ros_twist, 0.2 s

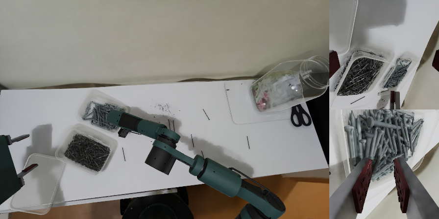R 545 132 47, 38 57 -72, 20 71 67, 19. L 444 383 124, 45 -19 -88, 89 7 44, 86. Camera 382 38 697, 27 -12 -96, -11 -99 10

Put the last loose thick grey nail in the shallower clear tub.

right_twist: {linear: {x: -0.007, y: 0.006, z: 0.055}, angular: {x: 0.00, y: 0.00, z: 0.00}}
right_gripper: {position: 0.024}
left_twist: {linear: {x: 0.000, y: 0.000, z: 0.000}, angular: {x: 0.00, y: 0.00, z: 0.00}}
left_gripper: {position: 0.086}
